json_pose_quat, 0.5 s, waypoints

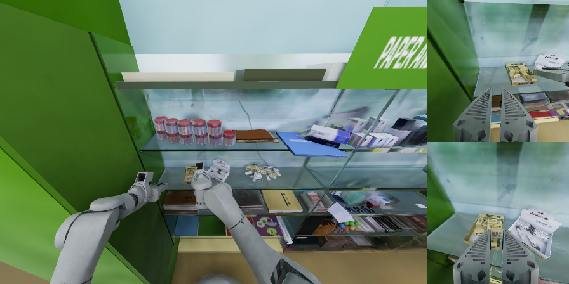R 613 110 85, 82 15 -55, 19 -98 1, 34. L 521 302 98, 81 -8 -59, -10 -99 0, 25. Base. Camera 58 25 638, 87 0 -50, -1 -100 0
{"right": {"position": [0.613, 0.110, 0.085], "rotation": [0.040, -0.876, -0.086, -0.472], "gripper": 0.034}, "left": {"position": [0.521, 0.302, 0.098], "rotation": [0.023, 0.890, -0.046, 0.454], "gripper": 0.025}, "base": [0.000, 0.000, 0.000]}

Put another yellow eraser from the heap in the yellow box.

{"right": {"position": [0.618, 0.178, 0.071], "rotation": [0.046, -0.917, -0.101, -0.383], "gripper": 0.029}, "left": {"rotation": [0.022, 0.890, -0.046, 0.453]}}
